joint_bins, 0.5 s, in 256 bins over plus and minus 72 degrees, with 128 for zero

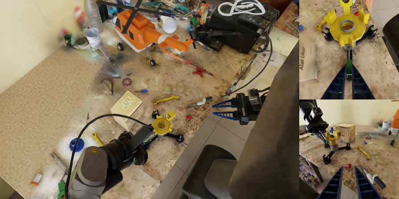R joints 50 -10 -3 -90 46 -60 -55, 119 -181 94, 84 48 -26, 50 -87 0, 24. L joints -43 49 -71 -81 -65 -43 6, 275 65 49, -15 -69 -71, -97 25 -3, 11. Camera 156 215 733, 27 -40 -88, -82 -57 0

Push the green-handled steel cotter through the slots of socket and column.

128 128 128 128 128 128 128 61 130 124 131 133 132 125 134 17
